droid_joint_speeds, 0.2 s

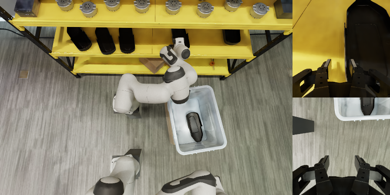R joints -2 -17 -4 -137 -1 120 -145, 444 -294 690, -1 0 -100, 100 10 0, 50. L joints -12 58 53 -125 -29 179 -93, 382 763 459, -10 68 -73, 99 12 -2, 36. Camera 125 4 1648, 0 23 -97, 100 -2 0

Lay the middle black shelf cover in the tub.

[0.00, 0.00, 0.00, 0.00, 0.00, 0.00, 0.00, 0.41, 0.07, 0.03, -0.04, 0.05, 0.00, 0.02, 0.01, 0.62]
